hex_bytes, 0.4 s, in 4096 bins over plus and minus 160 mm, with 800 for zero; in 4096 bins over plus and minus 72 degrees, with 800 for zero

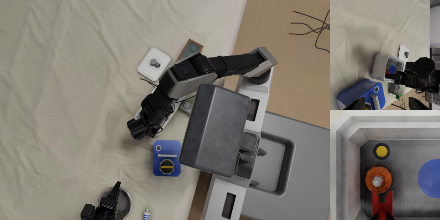R -31 982 115, 0 100 -2, 56 2 83, 4. L -148 788 -111, 21 64 73, 19 -76 62, 45. Camera 1062, 0 98 18, 100 0 0

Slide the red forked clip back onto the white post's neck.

7F57E983A7FB81280EFFF80080080080080080081B
